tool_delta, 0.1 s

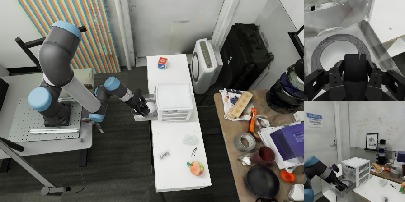R -58 1100 507, 60 77 -21, -33 0 -94, 45. Camera 1134, -1 89 46, 100 1 0

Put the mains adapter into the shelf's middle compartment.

R503501499500500500460
